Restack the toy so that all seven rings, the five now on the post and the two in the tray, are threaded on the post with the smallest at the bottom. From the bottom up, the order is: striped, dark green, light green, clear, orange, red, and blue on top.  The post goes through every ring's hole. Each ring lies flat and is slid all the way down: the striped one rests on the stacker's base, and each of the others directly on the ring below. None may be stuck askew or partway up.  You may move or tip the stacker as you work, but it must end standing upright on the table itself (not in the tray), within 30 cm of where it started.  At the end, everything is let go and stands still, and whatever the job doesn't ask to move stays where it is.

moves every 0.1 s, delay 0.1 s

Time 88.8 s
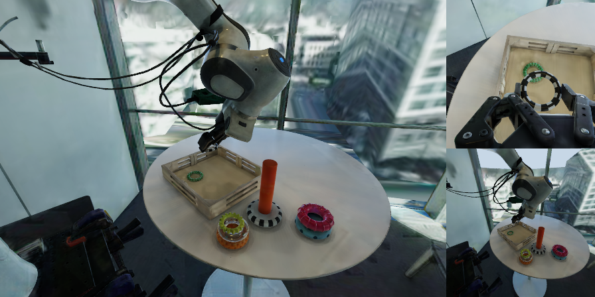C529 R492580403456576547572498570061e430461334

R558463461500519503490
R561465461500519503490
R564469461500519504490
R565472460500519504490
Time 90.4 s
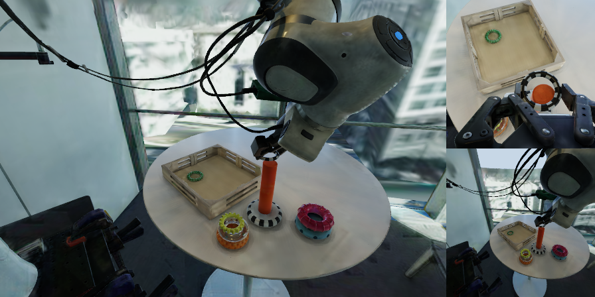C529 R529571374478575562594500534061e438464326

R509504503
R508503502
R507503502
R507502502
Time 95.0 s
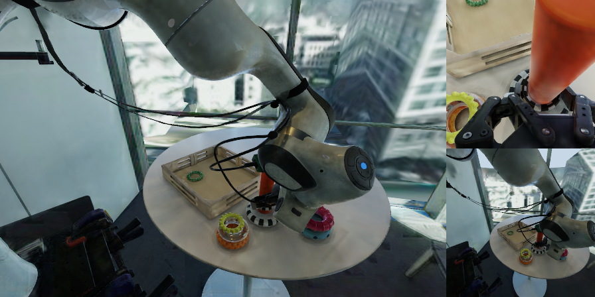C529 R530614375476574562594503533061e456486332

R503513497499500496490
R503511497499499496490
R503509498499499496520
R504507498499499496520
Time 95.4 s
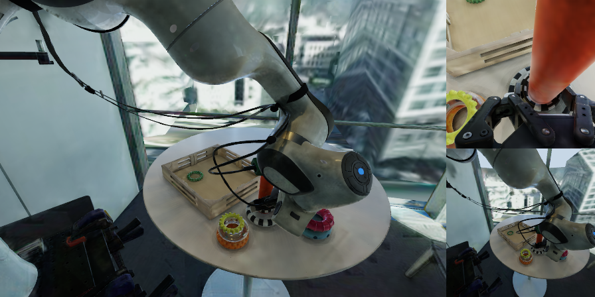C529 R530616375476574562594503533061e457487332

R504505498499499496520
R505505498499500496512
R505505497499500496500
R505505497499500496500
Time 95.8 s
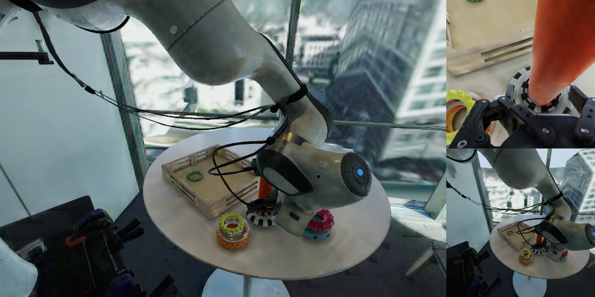C529 R530616375476574562594503533080e457487332

R504505497499499496500
R504505497499499497500
R504505498499499497500
R504505498499499497500
R504505498499499497500
R504505498499499497500
R504505498499499497500
R503503498
R502502499
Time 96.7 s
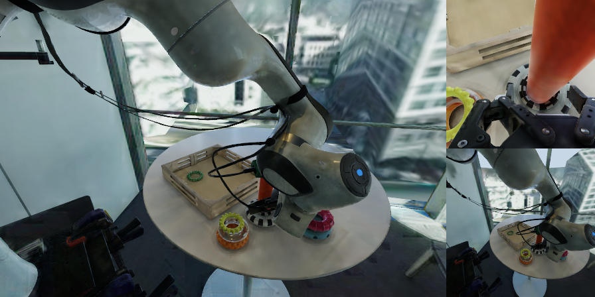C529 R531617375477575562594501534080e457487332

hold
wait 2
R505493486
R510485474
R514474461500498500500
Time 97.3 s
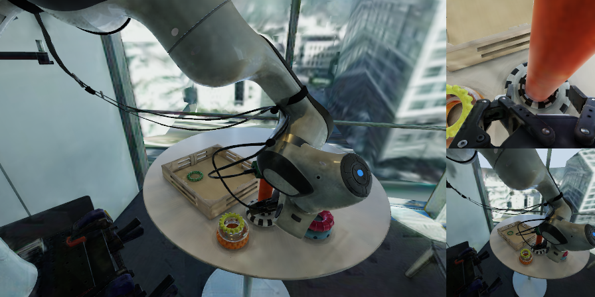C529 R533617373478576562594500533080e457487331

R513464454500496500500
R509444457501490501500
R506428463501486502500
R497416481500483502500
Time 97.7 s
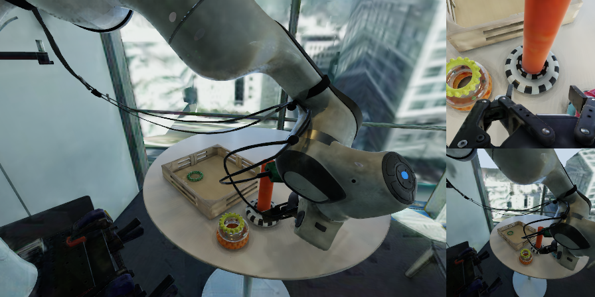C529 R538609361476576561593499537080e457485327

R490410496499483502500
R477416517499483502500
R467423531498483503500
R454443545497483503500
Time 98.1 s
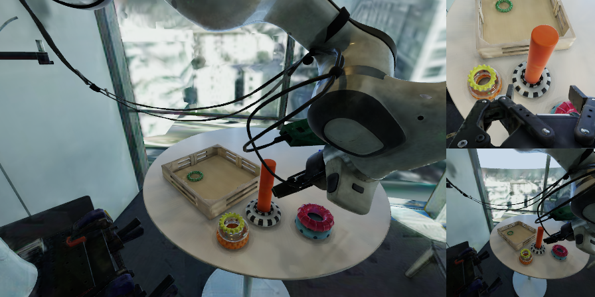C529 R538584361467575558585497553080e453479324

R445459554497483503500
R438480558497483503500
R433495557497483503500
R430511552497484503500
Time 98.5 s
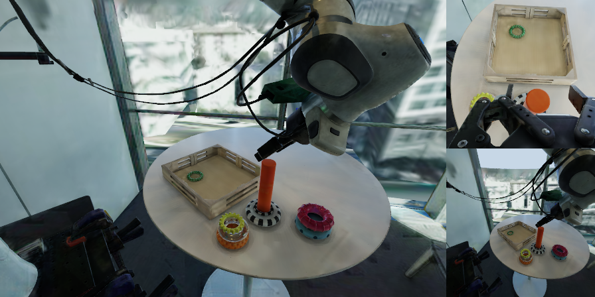C529 R524572382455575550572497569080e446473330

R432521548497484502500
R435531544497484501500
R438537541497484500500
R441543538498483500500
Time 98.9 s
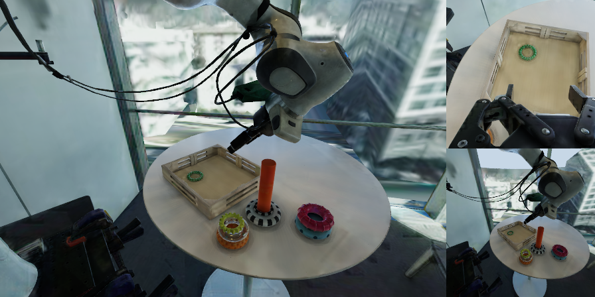C529 R506580401446574541559499580080e443473338

R445549536498483500500
R447555533498483500500
R450558531498483499500
R452560528498483499500
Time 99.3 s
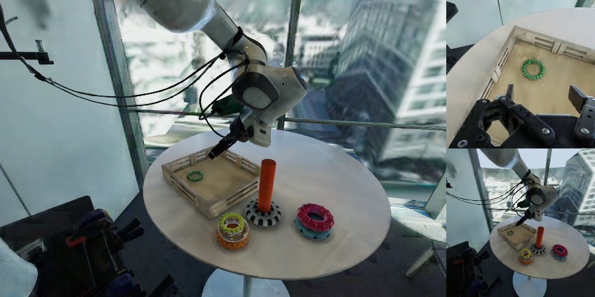C529 R490595415440573531545499589080e443478346

R454559526498483499500
R463551519498485499500
R471544514498487499500
R485527506499491499500
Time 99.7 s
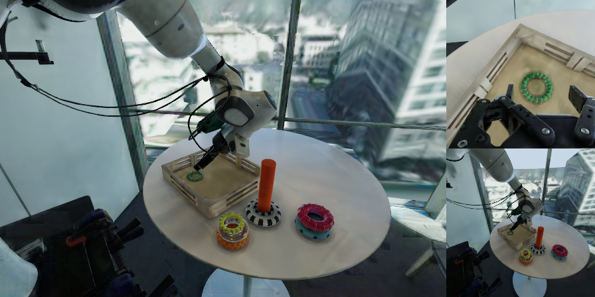C529 R476611423436573522531500595080e443485354

R496514501499494499500
R502504497499497499500
R504499496
R503498495
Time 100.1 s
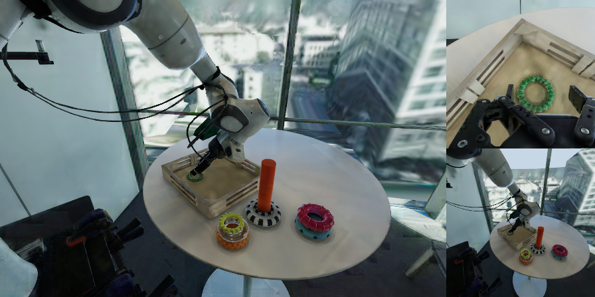C529 R474615425435573520528499596080e444488356

R502499494
R501500493
R500500493
R500500494
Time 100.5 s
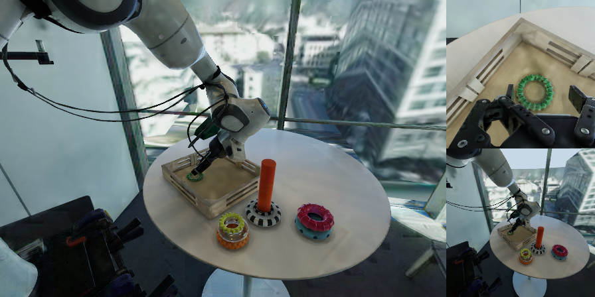C529 R475615425435574519528499596080e444488356

R499499496
R499499496
R499499497
R499499497
R499499497
R499498497
R499498497
R498498498
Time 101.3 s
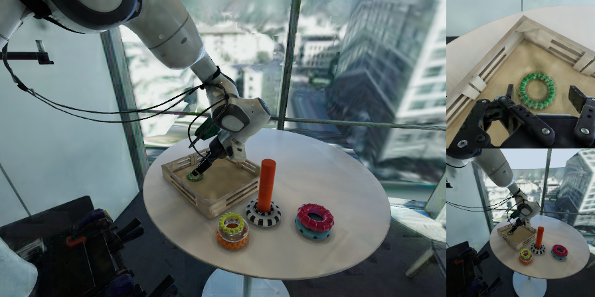C529 R475615424436574519527499596080e444488356

R498498498
R498498499
R498498499
R496506500
R495512502
R494516503
R495515504
R496515506
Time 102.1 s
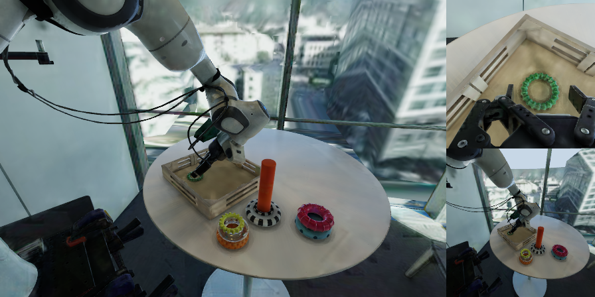C529 R473618423434574517526501596080e444489357

R497513507
R498513508
R499511508
R499511508
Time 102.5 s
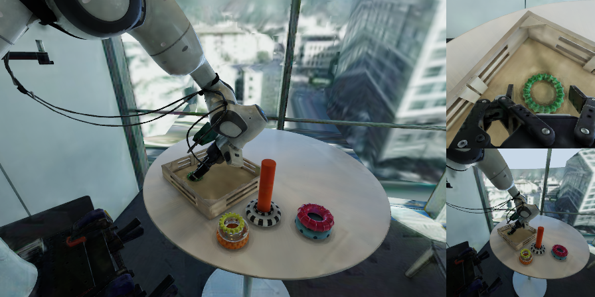C529 R472621423434573516526502597080e444491358

R498511508
R498511509
R499509509
R500507508
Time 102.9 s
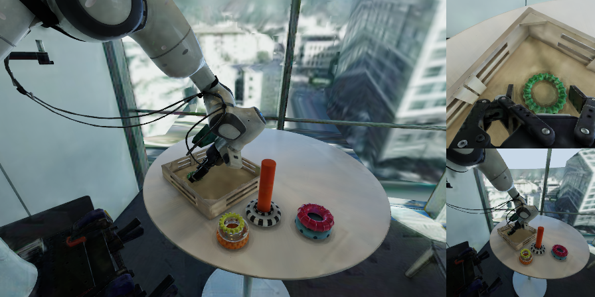C529 R471623423434574516526502597080e445492358

R501505508
R501504508
R501504508
R501504508
R501504508
R501504508
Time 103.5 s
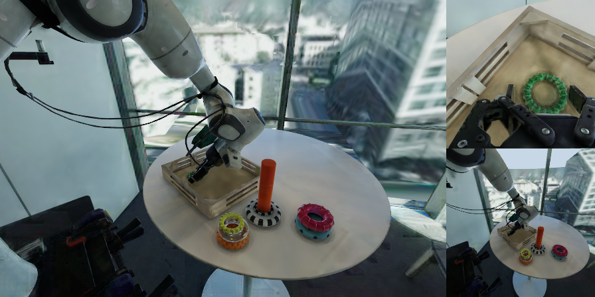C529 R471623423434574516526502597080e445492359

R500503507
R500502505
R500501503
R501500502
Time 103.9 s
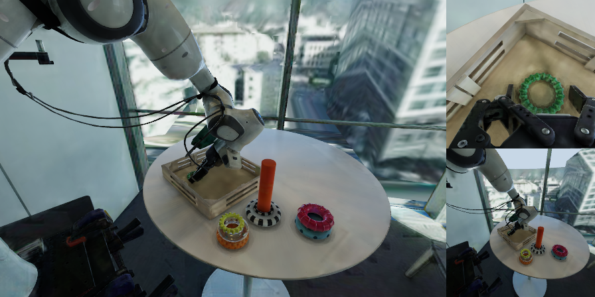C529 R471624425435574517526501596080e445493359

hold
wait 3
R500500501500500500460
R500500501500500500460
R500500500500500500460
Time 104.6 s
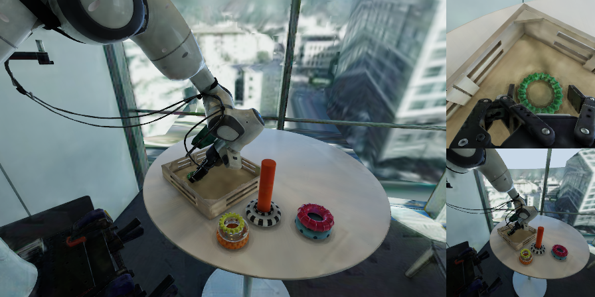C529 R471624425435574518527500596067e445493359

R500500500500500500467
R499501499500500500473
R499501499500500500473
R499501499500500500473
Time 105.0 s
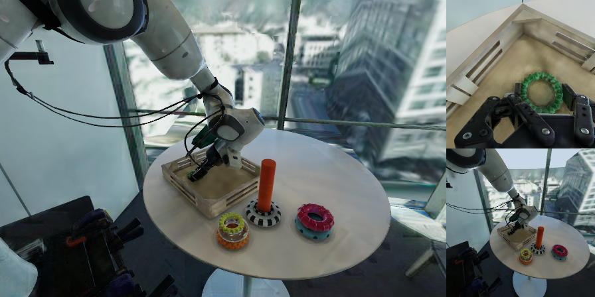C529 R472624426435574518527500596062e444492359

R499501499
R499501499
R499501499
R499501499
R499501499
hold
R499501499
hold
R499501499
R499501499
hold
hold
R499501499
R499501498
R499501498
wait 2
R498488496
R496476494
R503458489499506500490
R511440485499511499490
R525427476499518499490
R534420468499522500490
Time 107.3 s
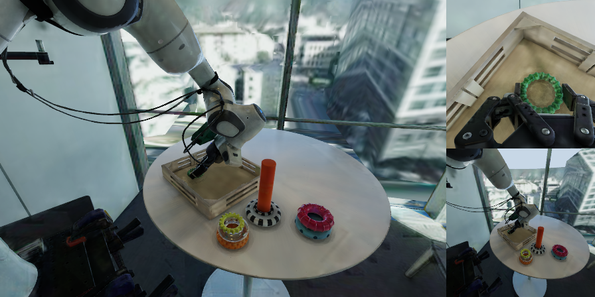C529 R473618424437574521531500595062e443487356

R540421460499524501490
R541424457499525501490
R540428456499524502490
R538431457499524503490
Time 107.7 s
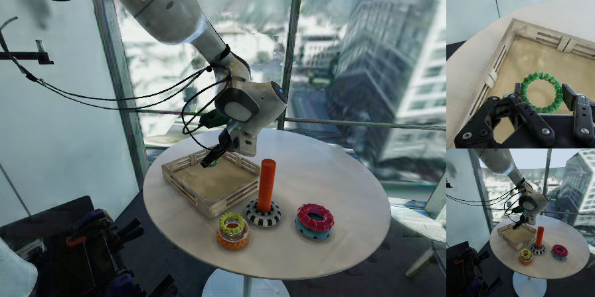C529 R491597411447576537555498583062e440474345

R539435458500524504490
R540437458500524504490
R542440457500523504490
R543442457500523503490
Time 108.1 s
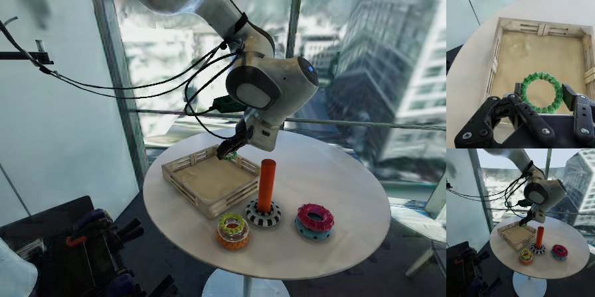C529 R506583398458577548574498567062e437467336

R545445457500523503490
R547448457501523504490
R546457459501522504490
R547466462501520504490
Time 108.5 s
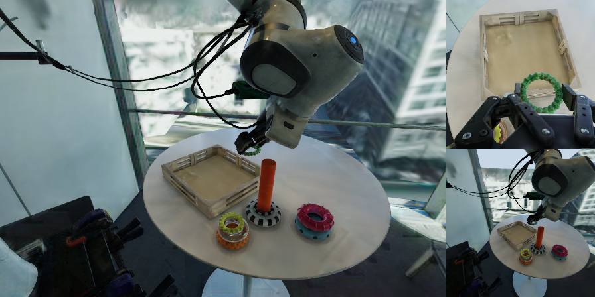C529 R521572383471577557588498548062e436464329

R535483474501515504490
R524496485501511504490
R513506497500507504490
R508511503500504503490
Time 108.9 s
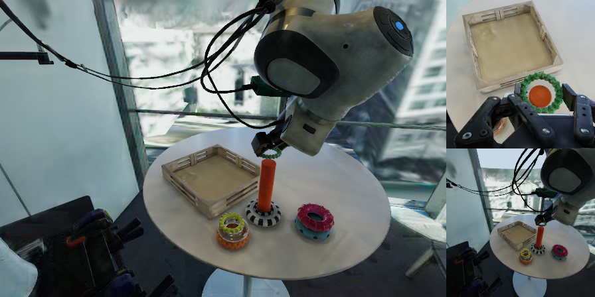C529 R529570375478576561593498536062e437464326

R507506505
R506499505
R506493505
R506489506
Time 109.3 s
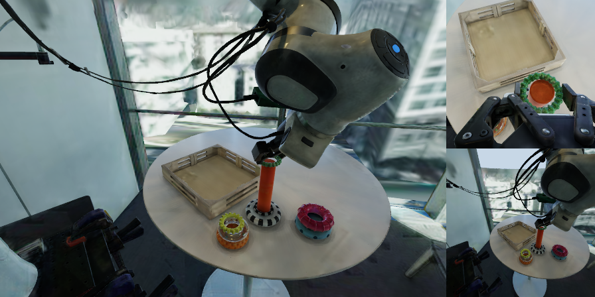C529 R529575374478576562594500534062e439465327

R506489506
R506489506
R506489505
R506489505
R505490505
R502493504
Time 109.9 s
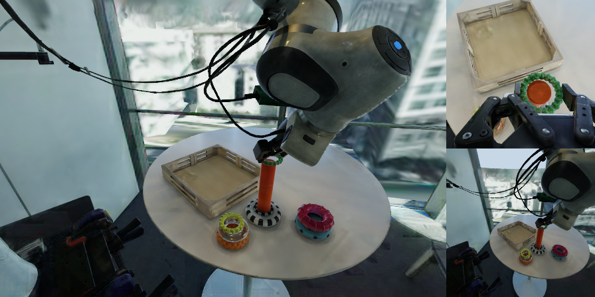C529 R531574375479576562594499533062e440465327

R499496502
R497498500
R496499499
R496499499
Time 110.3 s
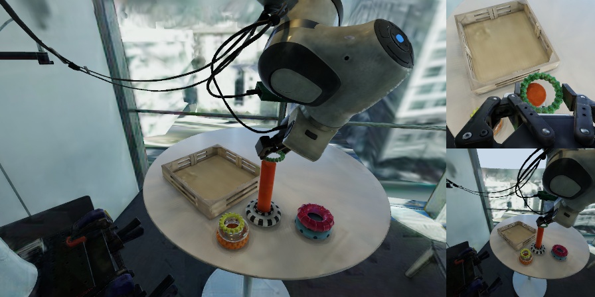C529 R532572376479576562594499533062e439465327

R497499499
R498500498
R499500498
R500500498
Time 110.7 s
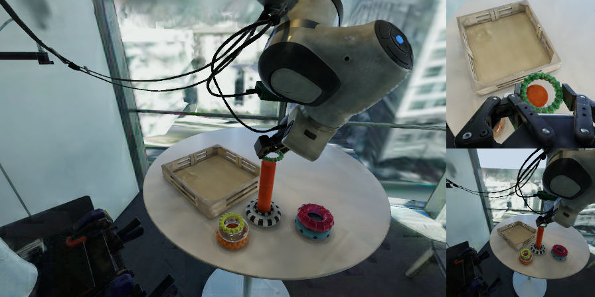C529 R531572376478575562594500533062e440466327

R500500498
R500500498
R500500498
R500506499
R501512500
R501518500
R502522501
R505531502
R508538504
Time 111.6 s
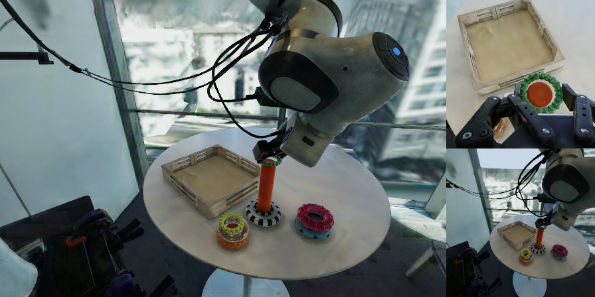C529 R530576376477575562594502533062e441467328

R509546503
R508552503500499497490
R508543502500499497490
R508543501501500496490
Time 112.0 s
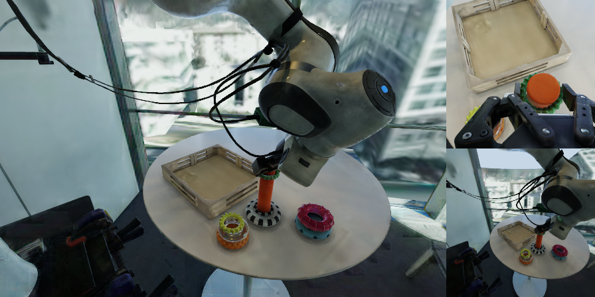C529 R530588377475575561594504533062e446472330

R509543501501500496490
R508535500501500496490
R507536500501500496490
R508533501501500496490
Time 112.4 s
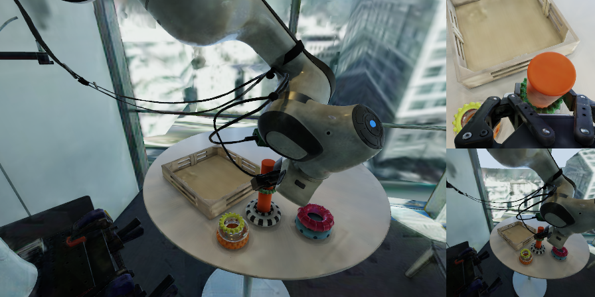C529 R530601376476575561594504533062e451478332

R507532501501500496490
R507527501501500497490
R505523500501500497490
R504519499501500496490
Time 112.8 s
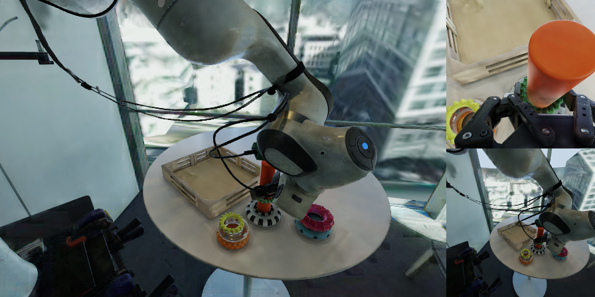C529 R530608377475575561594504533062e453482333

R503516498501500496490
R502514498500500496490
R502513498500500496490
R502513498500500496490
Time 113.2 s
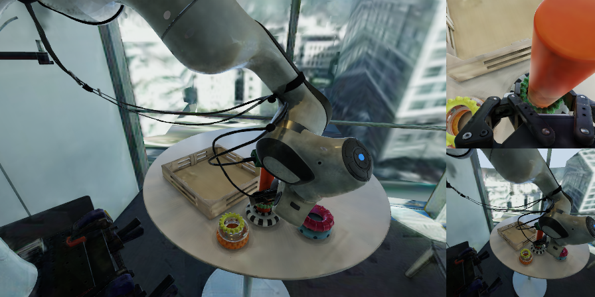C529 R530612376476575561594503533062e455484333

R502513498501500496490
R502512498501500497490
R502510499501500497519
R503507499500500497519
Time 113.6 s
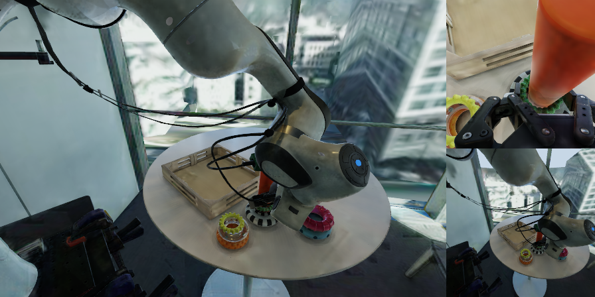C529 R529614376475575562594503533062e455485333

R504505500500500496519
R505504500500500496512
R504504499500500496500
R504504499500500496500
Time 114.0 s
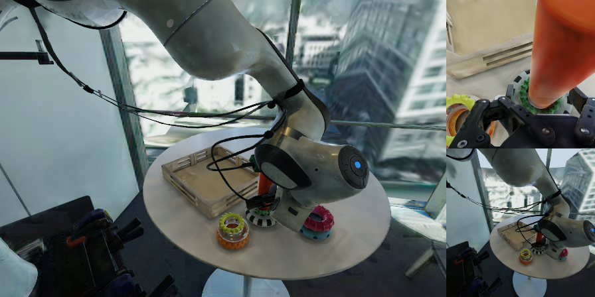C529 R529615376476575561594503533081e456485333

R504504499500500496500
R504504499501500497500
R503504499501500497500
R503504499501500497500
R503504500501500497500
R503504500501500497500
R503504500501500497500
R503504499500500497500
R502503499
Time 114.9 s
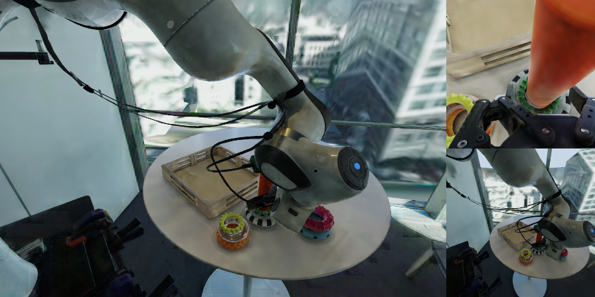C529 R530615376477575562594501533081e456485333

hold
hold
hold
hold
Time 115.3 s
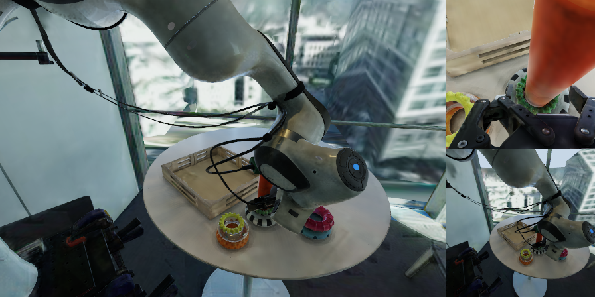C529 R530616376478575562594501533081e456486333

hold
hold
R503492486
R508484474
R509475460
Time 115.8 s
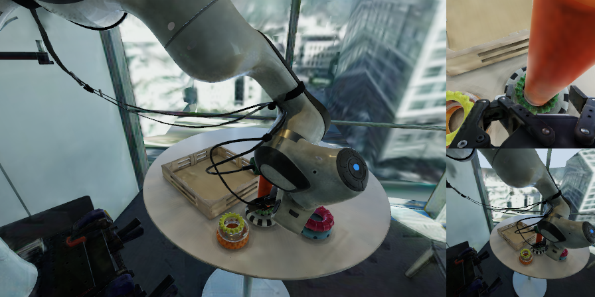C529 R531616375478576562594500533081e456485332

R507467451
R482463448502498502500
R458463447503497503500
R433470455503497503500
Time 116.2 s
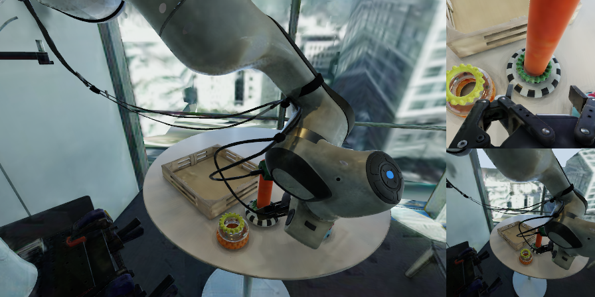C529 R533609359480575563595498532081e454481326

R417475462503498504500
R419484478503498503500
R426492490503498503500
R449494497
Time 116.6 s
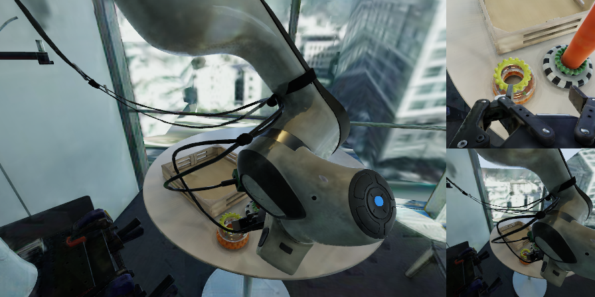C529 R514606351477572565594500533081e448472322

R470495499
R485493501
R493493502
R495493502
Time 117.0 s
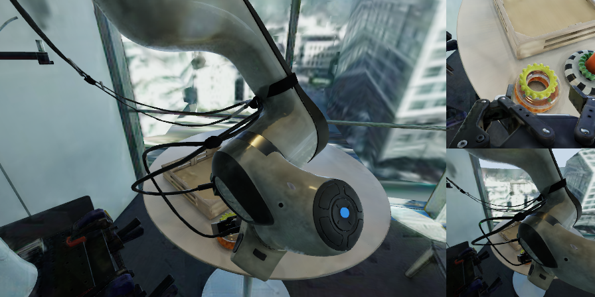C529 R507606350476571566594501534081e445469321

R496493501
R495494501
R495494501
R495494501
R496494501
R496493501
R496494501
R497495500
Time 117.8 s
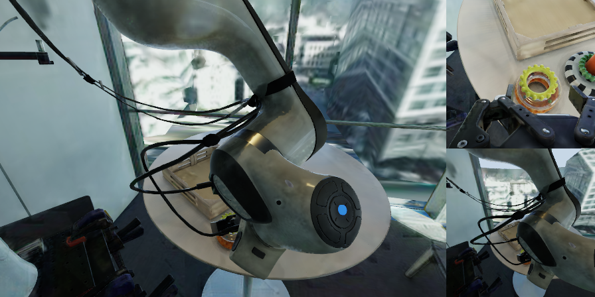C529 R507606351476571566594500534081e444468321

R497496500
R497496500
R497496500
R497496500
R497496500
R497496500
R498496500
R499497500
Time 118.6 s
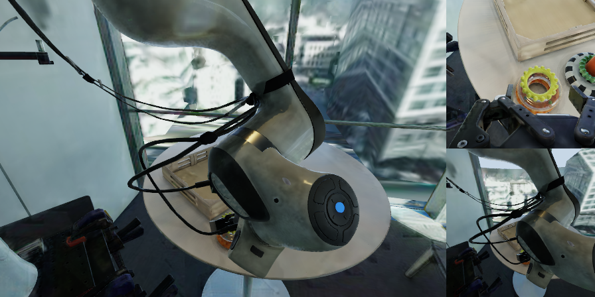C529 R506605351476571566594500534081e444467321

hold
hold
hold
hold
hold
